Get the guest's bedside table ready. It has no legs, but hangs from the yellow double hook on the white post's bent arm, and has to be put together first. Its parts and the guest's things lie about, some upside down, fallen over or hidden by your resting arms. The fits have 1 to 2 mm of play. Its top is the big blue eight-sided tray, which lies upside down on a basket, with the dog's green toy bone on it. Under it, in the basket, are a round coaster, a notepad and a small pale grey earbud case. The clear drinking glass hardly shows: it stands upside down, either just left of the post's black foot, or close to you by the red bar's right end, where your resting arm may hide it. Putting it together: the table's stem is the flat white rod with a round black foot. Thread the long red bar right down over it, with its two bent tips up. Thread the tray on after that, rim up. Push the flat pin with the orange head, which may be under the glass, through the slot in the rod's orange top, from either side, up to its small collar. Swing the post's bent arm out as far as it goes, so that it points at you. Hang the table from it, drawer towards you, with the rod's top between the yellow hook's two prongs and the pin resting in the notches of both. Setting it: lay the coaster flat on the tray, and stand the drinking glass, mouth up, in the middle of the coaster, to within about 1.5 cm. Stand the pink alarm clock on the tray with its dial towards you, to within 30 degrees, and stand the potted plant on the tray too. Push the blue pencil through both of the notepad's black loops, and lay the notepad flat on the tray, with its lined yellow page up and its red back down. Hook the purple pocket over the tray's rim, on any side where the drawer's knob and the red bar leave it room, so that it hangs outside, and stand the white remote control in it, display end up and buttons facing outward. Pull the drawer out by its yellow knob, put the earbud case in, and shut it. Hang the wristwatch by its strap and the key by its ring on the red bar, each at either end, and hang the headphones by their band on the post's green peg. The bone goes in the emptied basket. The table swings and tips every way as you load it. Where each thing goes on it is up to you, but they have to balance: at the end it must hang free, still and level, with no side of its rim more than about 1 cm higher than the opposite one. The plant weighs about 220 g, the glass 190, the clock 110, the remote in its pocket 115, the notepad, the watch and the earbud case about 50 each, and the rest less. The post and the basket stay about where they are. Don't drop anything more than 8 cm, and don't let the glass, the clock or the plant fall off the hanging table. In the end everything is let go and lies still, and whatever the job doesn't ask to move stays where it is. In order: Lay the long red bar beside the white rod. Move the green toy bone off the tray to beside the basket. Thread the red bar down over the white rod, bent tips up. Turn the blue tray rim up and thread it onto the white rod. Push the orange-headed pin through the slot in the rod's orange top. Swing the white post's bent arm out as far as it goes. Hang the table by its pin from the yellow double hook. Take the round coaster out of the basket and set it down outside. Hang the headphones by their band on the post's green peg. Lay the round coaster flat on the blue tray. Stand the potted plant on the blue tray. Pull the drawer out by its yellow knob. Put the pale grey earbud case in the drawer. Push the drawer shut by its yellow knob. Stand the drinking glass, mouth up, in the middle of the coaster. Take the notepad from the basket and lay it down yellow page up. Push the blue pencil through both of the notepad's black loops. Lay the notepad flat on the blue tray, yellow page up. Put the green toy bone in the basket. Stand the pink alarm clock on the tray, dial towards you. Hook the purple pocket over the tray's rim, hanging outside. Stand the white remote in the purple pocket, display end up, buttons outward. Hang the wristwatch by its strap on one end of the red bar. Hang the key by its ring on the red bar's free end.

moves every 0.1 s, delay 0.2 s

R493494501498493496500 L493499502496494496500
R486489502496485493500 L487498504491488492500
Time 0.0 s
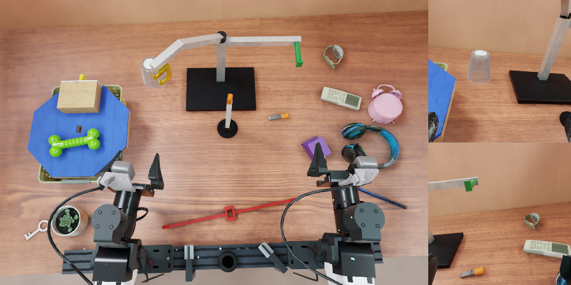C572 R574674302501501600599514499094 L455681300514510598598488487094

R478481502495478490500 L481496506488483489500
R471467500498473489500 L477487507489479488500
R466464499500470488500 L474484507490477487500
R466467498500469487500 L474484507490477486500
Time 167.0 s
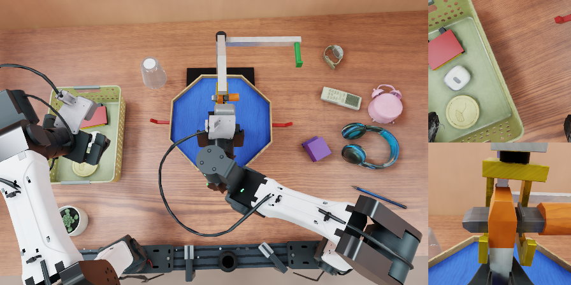C572 R505664325502511599600499498012 L429669307518589543592500461093

R501498500
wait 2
R501500500
R501502499499500500490
R501504499
R501505498498500500490
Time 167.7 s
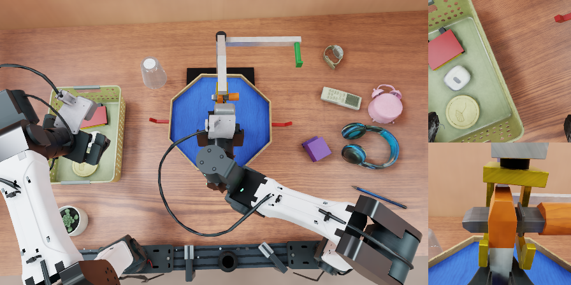C572 R505663325502511599600500498012 L429669307518589543592500461093

R501507498
R500507498497500500490
R500507498
R500507498497500501490
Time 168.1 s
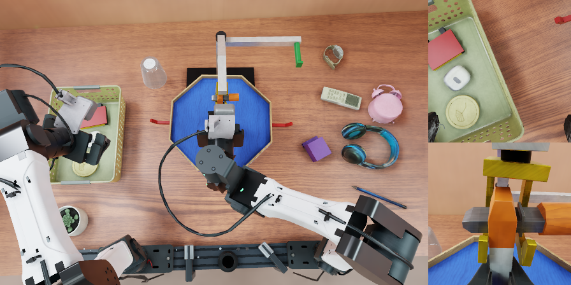C572 R505664325502512599600499498012 L429669307518589543592500461093

R500505498
R500504498
R500502498
R500502499
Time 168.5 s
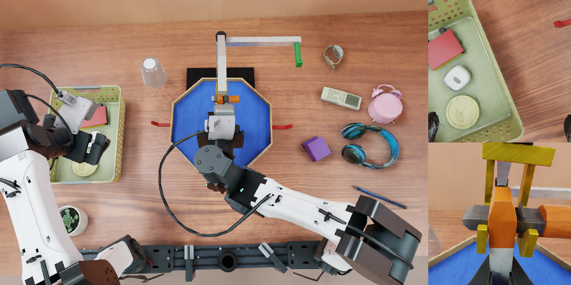C572 R505666324503514599600498498012 L429669307518589543592500461093

R500502499
hold
hold
hold
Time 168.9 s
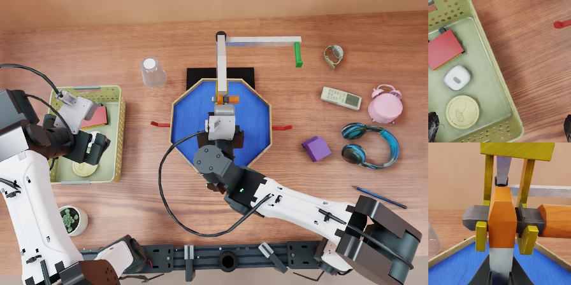C572 R505666324503514599600499498012 L429669307518589543592500461093

hold
hold
R502500500
R503500500
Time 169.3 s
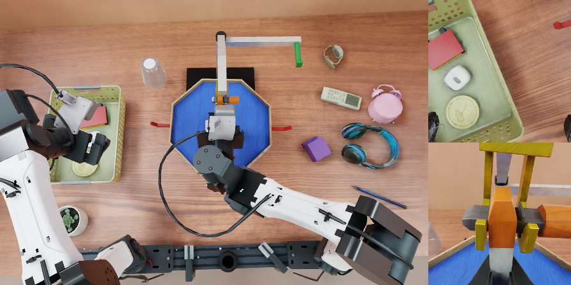C572 R505666324502515599600499498012 L429669307518589543592500461093

R505500501
R507500501
R507500501
R506500500
R506500500
R506500500
R506501500
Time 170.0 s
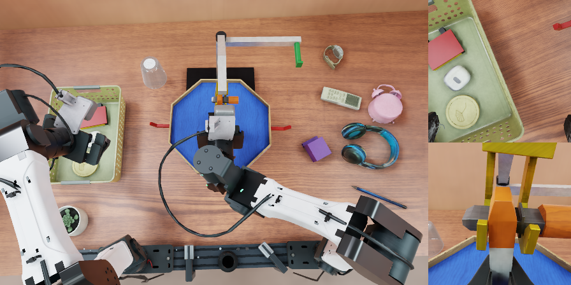C572 R505666324501515599600500499012 L429669307518589543592500461093

R506503500
R505506500
R504506501
R503505501
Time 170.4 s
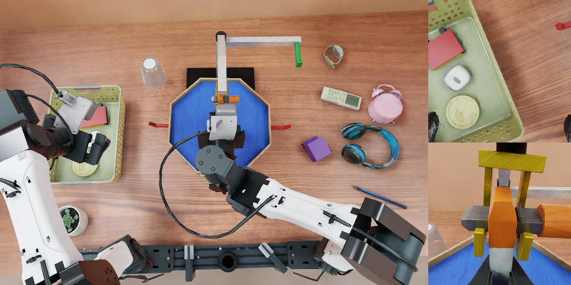C572 R505665324501514599600501499012 L429669307518589543592500461093

R502504500
R501503500
R501502500
hold
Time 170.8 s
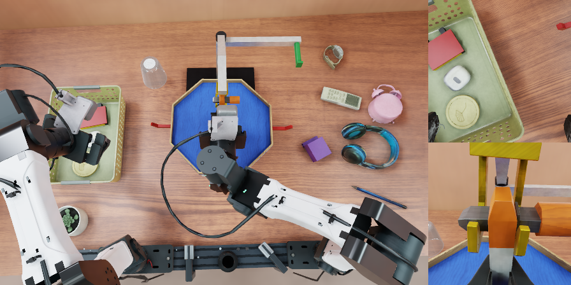C572 R506666324501515599600500499012 L429669307518589543592500461093

hold
R501499501501501499490
R501497501
R501497501
R501498501
R499498501501500500490
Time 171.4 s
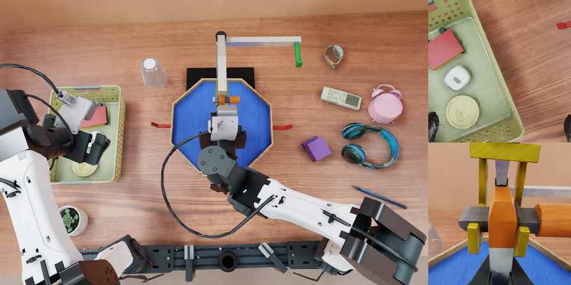C572 R506666324501514599600500499012 L429669307518589543592500461093

R498498501
R498498500
hold
R498502500499499499490
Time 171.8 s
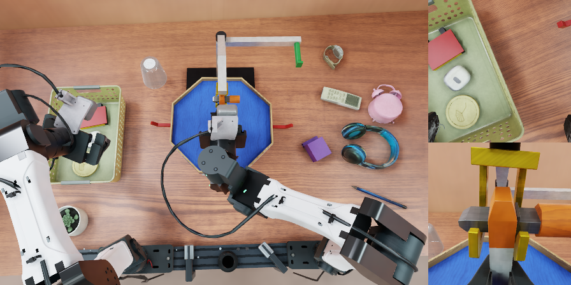C572 R506665324501513599600500499012 L429669307518589543592500461093

R498504500
R498505499
R498507499498499499490
R498508499497499499490
R497509499497499500490
R497506499497499501490
R497506499497499501490
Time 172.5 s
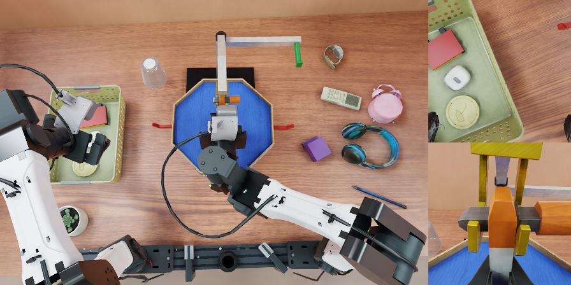C572 R506666324501514599600498499012 L429669307518589543592500461093

R497506500
R496506500
R496506500
R497506500
